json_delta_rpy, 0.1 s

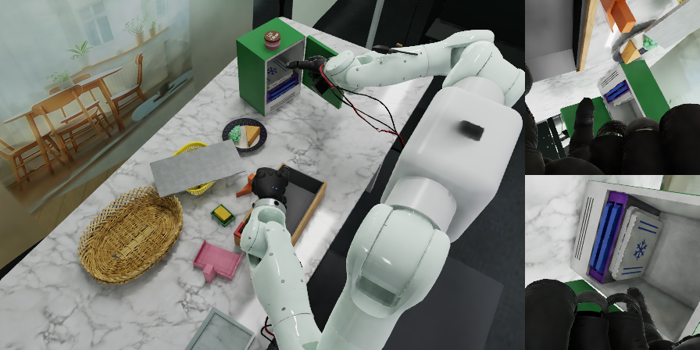R 481 -331 200, 90 31 -31, -9 82 57, 89, tips -38 -86 202, -26 -202 194, -9 -130 105, 7 -131 92, 23 -123 99. L 340 5 123, 14 -41 -90, 60 -69 41, 58, tips -43 109 208, -43 184 193, -21 130 100, -12 126 86, 11 123 92. Camera 24 545 1079, 32 -48 -82, -83 -55 0

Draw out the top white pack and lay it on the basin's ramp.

{"right": {"position": {"x": 0.5, "y": 0.5, "z": -8.4}, "rotation": {"roll": 3.6, "pitch": 0.8, "yaw": -2.5}, "grip": 0.98}, "left": {"grip": 0.63}}
